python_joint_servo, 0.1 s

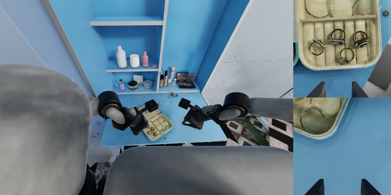R joints -45 81 -74 -137 46 37 -4, 348 -142 89, 25 39 -89, 84 -54 0, 29. L joints -42 74 -72 -149 55 49 12, 307 70 125, 24 -40 -88, -86 -51 0, 19. Torso joints 520. Base. Camera 62 61 563, 70 0 -72, 0 -100 0
right.servo_j([-0.789, 1.409, -1.285, -2.390, 0.802, 0.639, -0.077])
right.gripper.move(0.029)
left.servo_j([-0.737, 1.297, -1.252, -2.604, 0.961, 0.850, 0.210])
left.gripper.move(0.019)
torso.move(0.520)
base.move(0.000, 0.000, 0.000)

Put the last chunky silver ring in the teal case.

finish()
